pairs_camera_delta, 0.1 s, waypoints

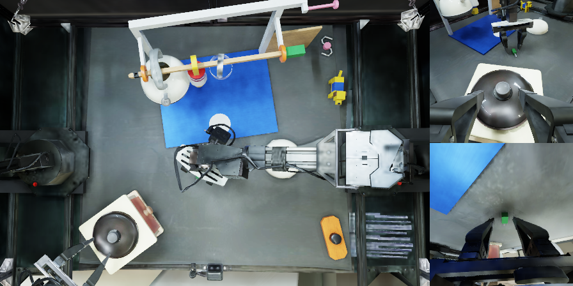R -47 91 847, -11 24 96, 86 52 -3, 42. L -279 256 691, 60 -60 53, 72 69 -3, 46. Camera 870, -1 -6 -100

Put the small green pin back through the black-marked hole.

R: position x=+2 y=+0 z=+3 rotation rx=+0.2 ry=+0.0 rz=+0.3 grip=+1 | L: position x=-6 y=+8 z=-16 rotation rx=-0.6 ry=-0.1 rz=+0.6 grip=+1
